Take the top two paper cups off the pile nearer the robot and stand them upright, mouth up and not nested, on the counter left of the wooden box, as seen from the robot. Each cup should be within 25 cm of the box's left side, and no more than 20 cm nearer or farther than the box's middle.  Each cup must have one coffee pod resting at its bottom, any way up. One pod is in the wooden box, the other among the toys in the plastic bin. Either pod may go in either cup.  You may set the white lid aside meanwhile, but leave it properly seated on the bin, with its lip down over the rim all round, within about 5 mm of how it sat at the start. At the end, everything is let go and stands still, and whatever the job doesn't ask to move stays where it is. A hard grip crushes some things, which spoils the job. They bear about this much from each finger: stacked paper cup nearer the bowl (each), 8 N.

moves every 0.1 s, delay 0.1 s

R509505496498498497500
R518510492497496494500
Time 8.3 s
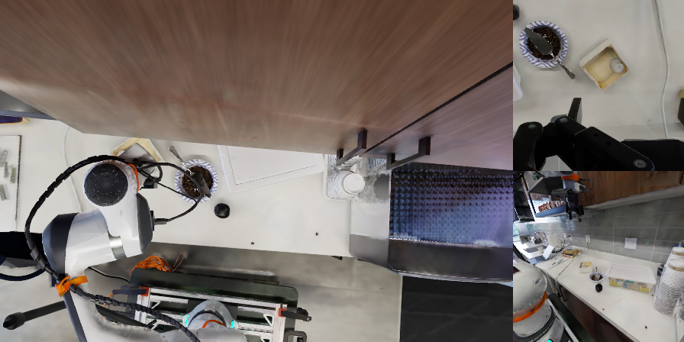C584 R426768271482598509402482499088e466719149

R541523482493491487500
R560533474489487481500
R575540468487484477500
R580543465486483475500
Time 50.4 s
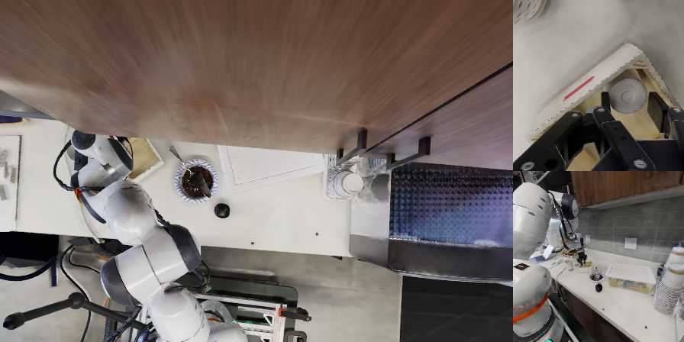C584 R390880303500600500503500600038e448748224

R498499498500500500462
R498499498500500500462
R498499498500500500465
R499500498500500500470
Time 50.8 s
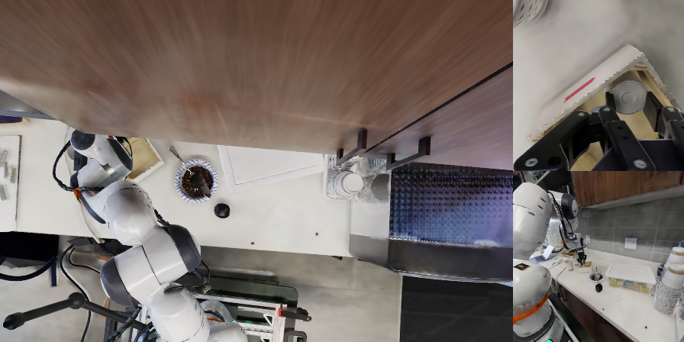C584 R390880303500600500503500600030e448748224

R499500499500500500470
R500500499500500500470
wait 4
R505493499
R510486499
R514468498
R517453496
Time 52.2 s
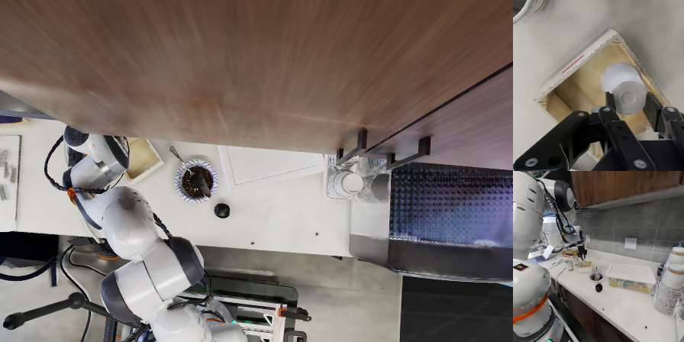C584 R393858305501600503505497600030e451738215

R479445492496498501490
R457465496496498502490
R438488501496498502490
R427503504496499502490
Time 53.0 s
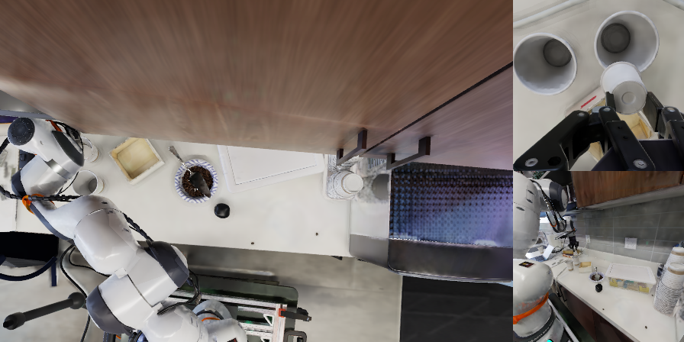C584 R364842302499600502503498600030e442741214

R481509515
R492507513
R498505510
R501505508
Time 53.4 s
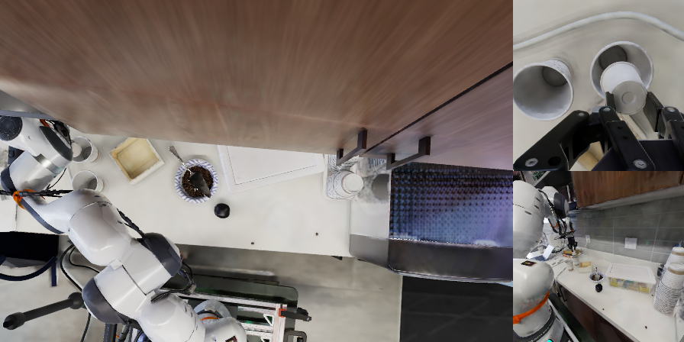C584 R359843304499600501504499600030e438746218

R501505506
R501505505
R500505504
R499504503
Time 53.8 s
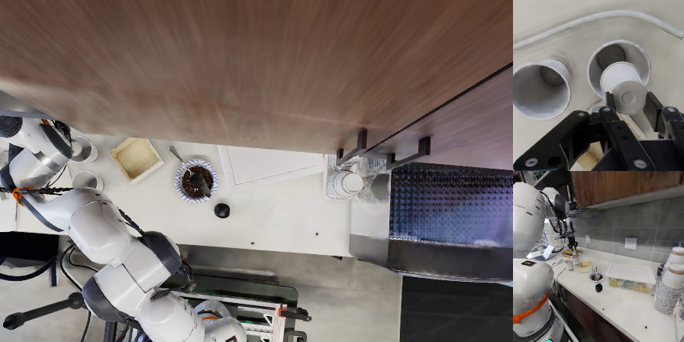C584 R359844305500600500504500600030e438747219

R499502502
hold
hold
hold
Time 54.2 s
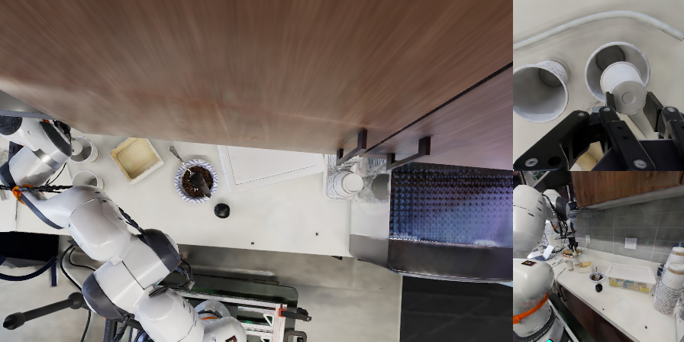C584 R359845306500600500504500600030e437748220

hold
hold
hold
hold
hold
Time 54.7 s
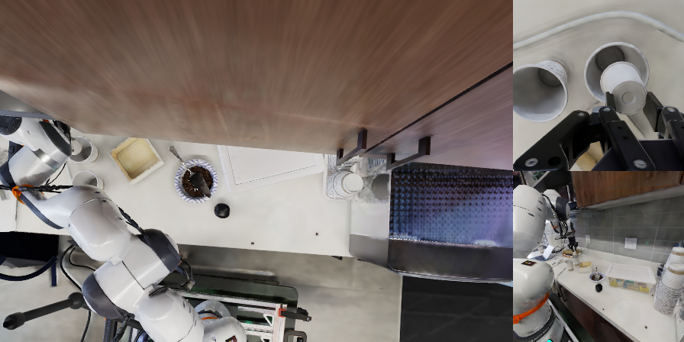C584 R359845306500600500504500600030e437748220

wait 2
R501510499
R501520498
R501536498
R499549499
R498556501
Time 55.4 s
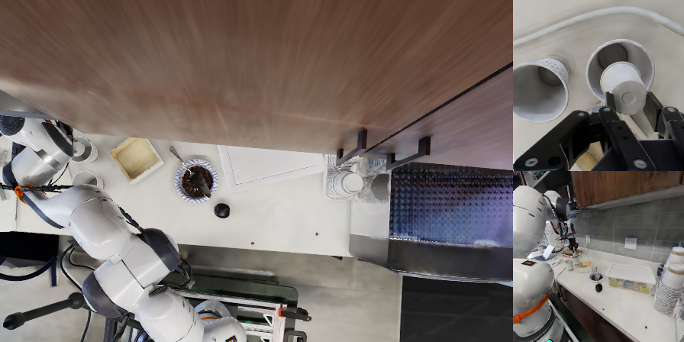C584 R360851305501600498503501600030e436750221

R497557502
R496548502
R495538502
R495527502
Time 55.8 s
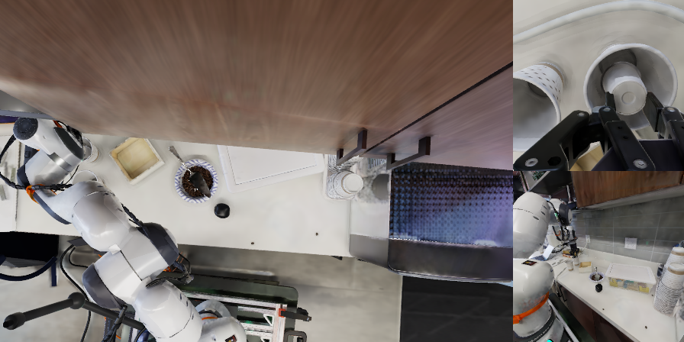C584 R360866305501600498503502600030e435755224

R495521502
R495513502
R496508502
R496505502
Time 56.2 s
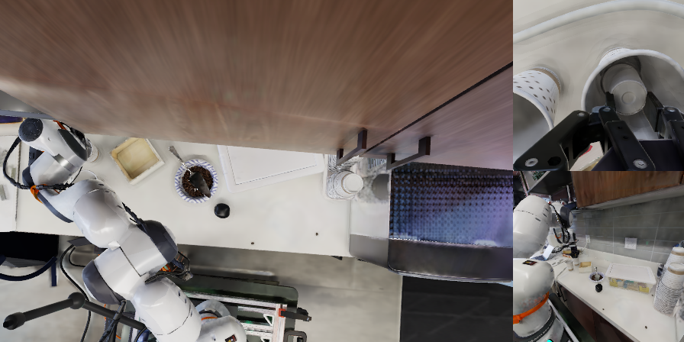C584 R360870305501600498502502600030e434757225

R496504502
R496504502
R496504502
R497504501
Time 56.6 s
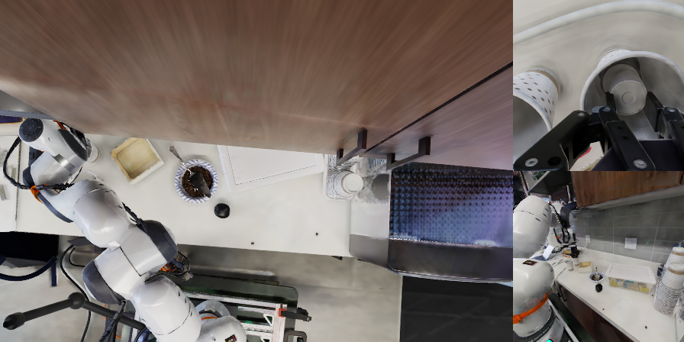C584 R360870306500600499502501600030e434757225

R498504500
R499502499
hold
hold
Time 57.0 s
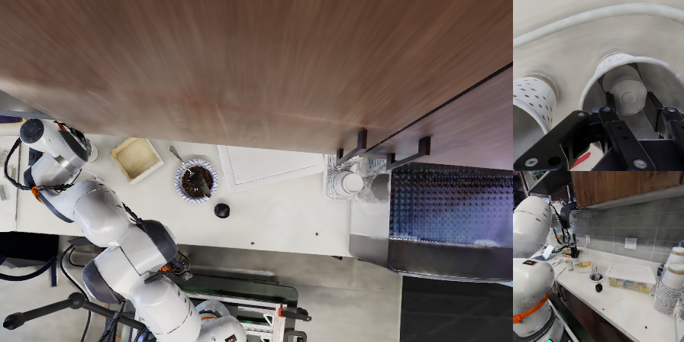C584 R359872305500600500503500600030e434758225

hold
hold
R501499500500500499514
R501499500500500499510
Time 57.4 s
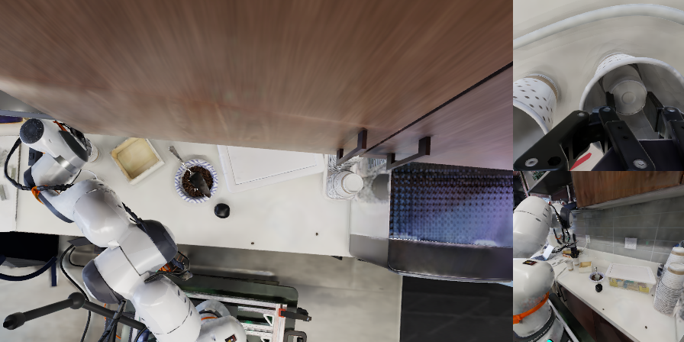C584 R359872305500600500504500600030e434757225

R500490500500500500510
R500480500
R500460500
R501443498
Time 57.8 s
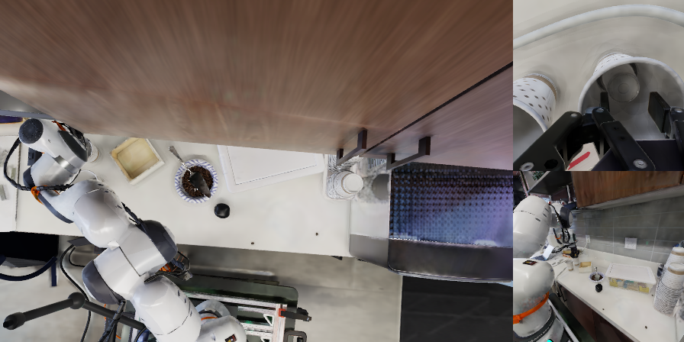C584 R359869306500600501504499600040e434755224

R504429495
R506421492
R528436486496499501500
R550453480496498501500
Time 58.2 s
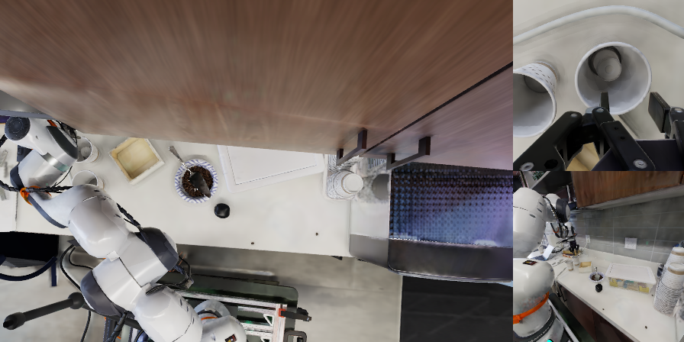C584 R361848308501600504505496600040e438747219

R573476475495496501500
R588490471495496501500
R592497468496495502500
R591498466498494502500
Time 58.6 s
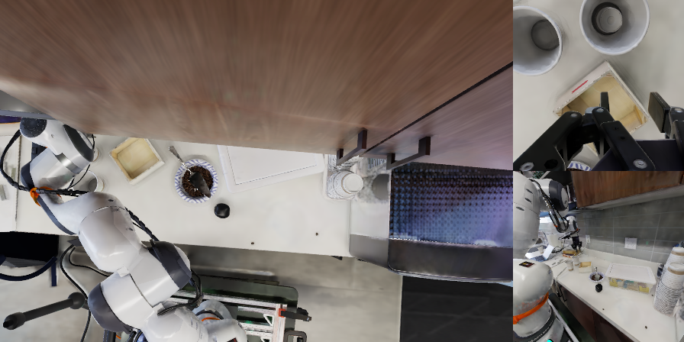C584 R383843305502600501504499600040e447737211

R590497465499493502510
R588496465499492502510
R586495466499491502508
R585495467499491503500
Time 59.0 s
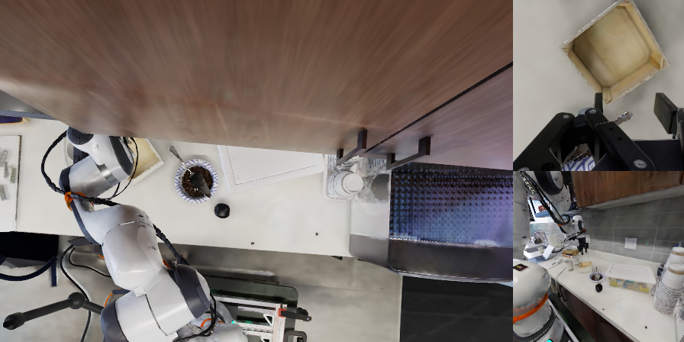C584 R411844299503600500498500600050e457728201

R584495469500491503500
R583496470500491503500
R582496471500490503500
R580496472500490503500
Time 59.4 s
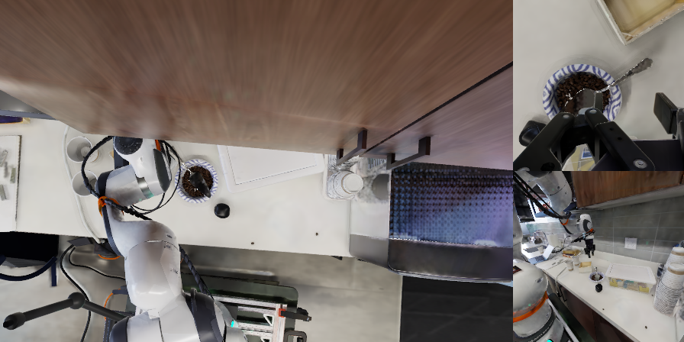C584 R439844293502600499492501600050e463722191

R579497474501490503500
R579497475501491503500
R578498476501491503500
R578498478501491502500
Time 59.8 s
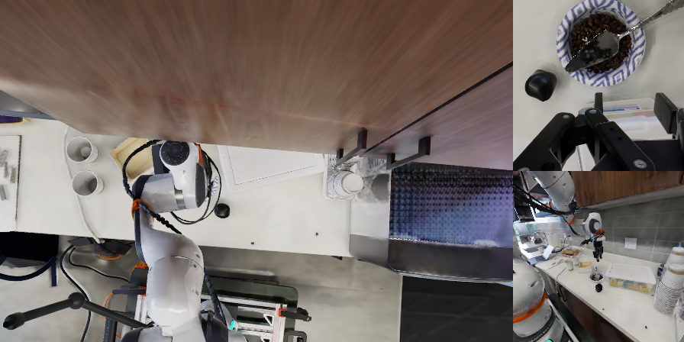C584 R466844286502600499485502599050e468720183

R578499479501492502500
R578499480501492502500
R571499483501493502500
R564499485501494502500
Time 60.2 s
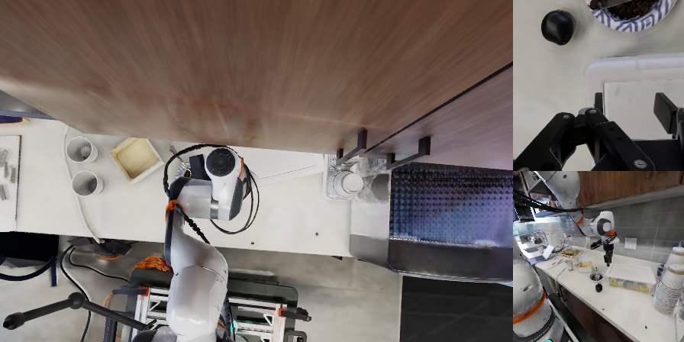C584 R492845280502600499480502598050e472719180

R545499490501494502500
R530498494501495502500
R513498499501496502500
R503498502501496502500
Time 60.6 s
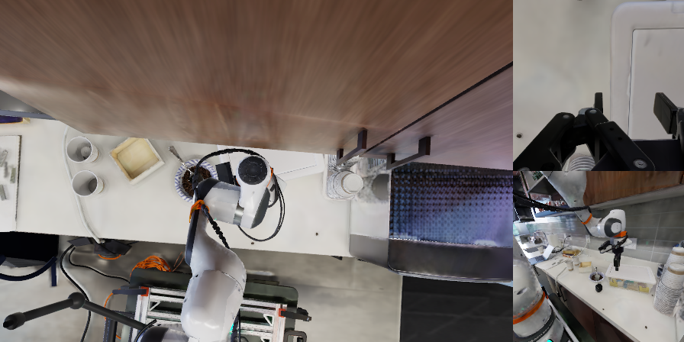C584 R505845277502600499478502598050e474719179

R498498504501497502500
R498498504501497502500
R498498504501497502500
R498498504501497502500
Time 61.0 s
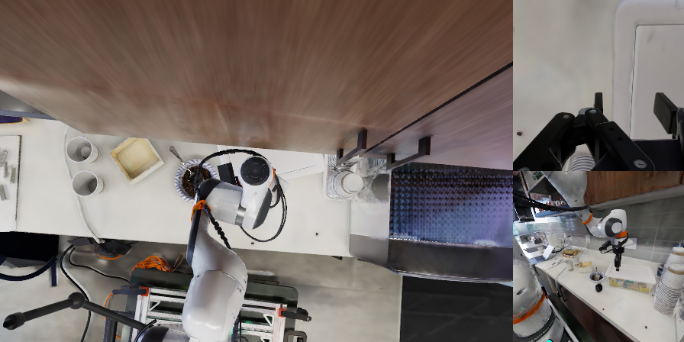C584 R506845277502600499477502597050e474719179

R498498504
R499498503
R500498503
R500499502
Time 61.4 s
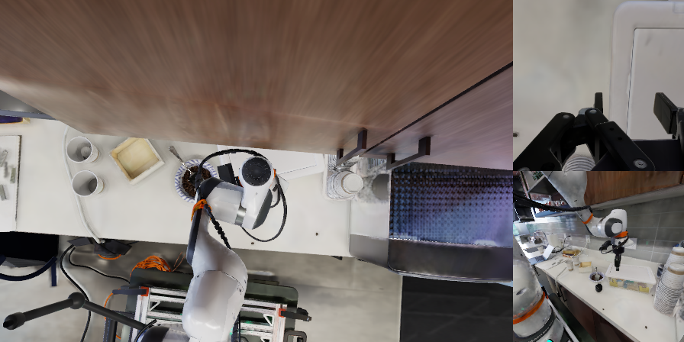C584 R505845277500600499475501597050e474719179

R500499502
hold
hold
hold
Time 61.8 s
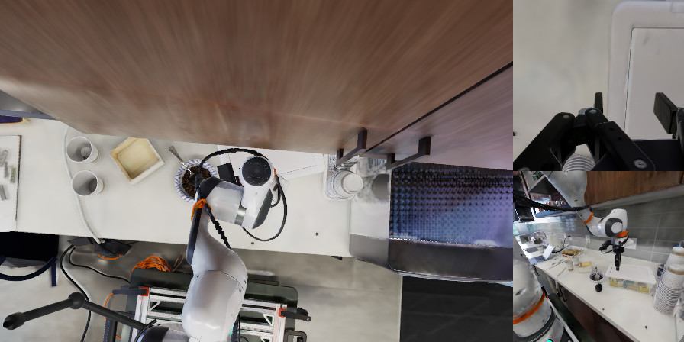C584 R505845278500600500475500597050e474719180

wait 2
R508506502
R516510504
R531520508
R543528513
R546533514
R543535514
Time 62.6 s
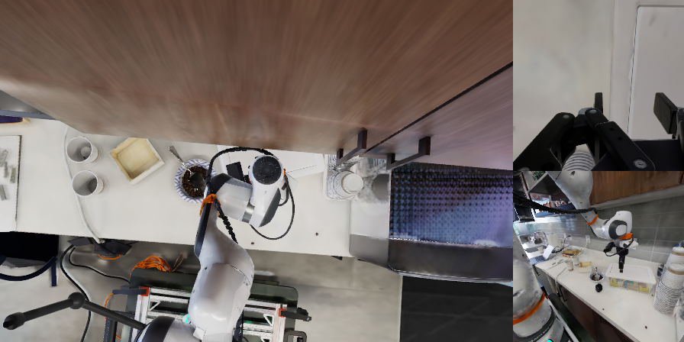C584 R514850279499600500475500597050e477721185

R530534511
R519532509
R510525506
R505519505
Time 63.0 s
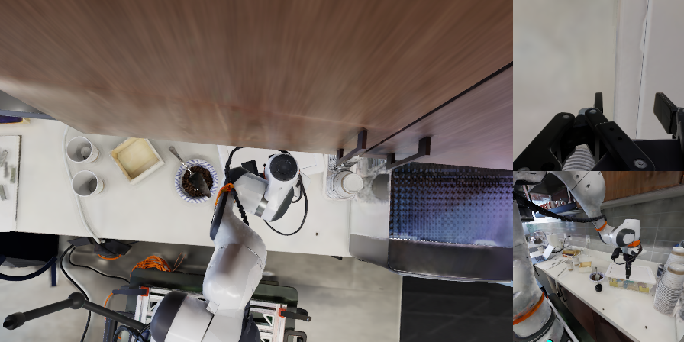C584 R521858281499600499476501597050e480724194

R504511503
R503505503
R503502502
R503501502
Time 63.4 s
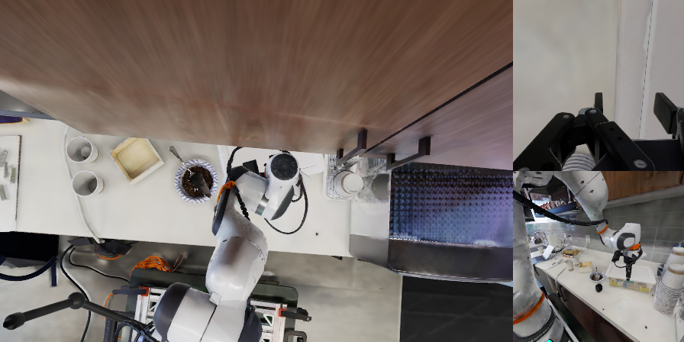C584 R522862282499600499475501597050e481725197

R503501502
R503501501
R502501501
hold
hold
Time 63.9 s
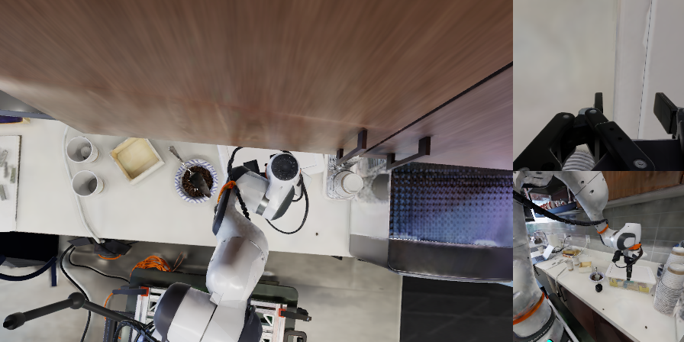C584 R523862282500600499475500597050e481725197

hold
hold
hold
hold
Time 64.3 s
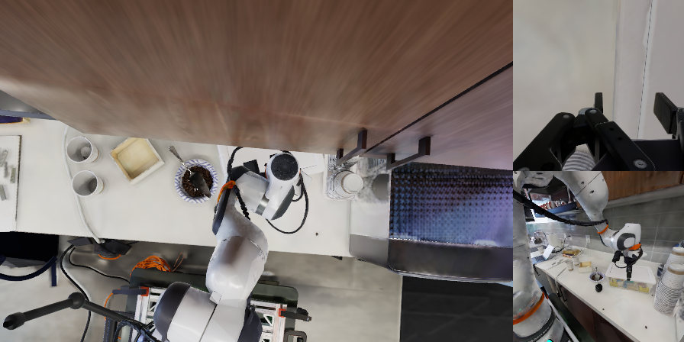C584 R522862282500600499475501597050e481726197

hold
hold
R500500500500500500460
R500500500500500500460
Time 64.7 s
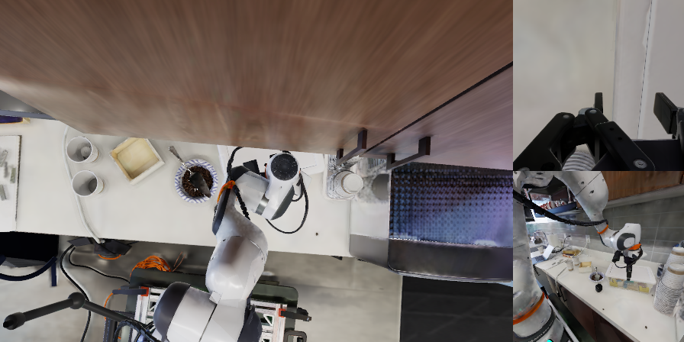C584 R522862282500600499475501597049e481726197

R500495499500500500460
R501489498500500500462
R501479497500500500472
R500470495500500500476
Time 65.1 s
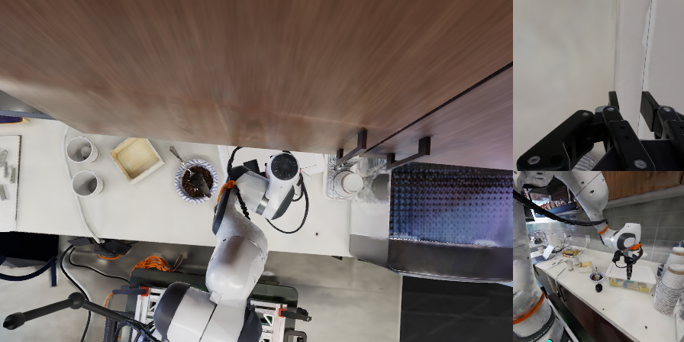C584 R523861283500600500475500597025e481725196

R493462484499503500476
R487458472499506500476
R477466450499511500490
R468476431499516499490
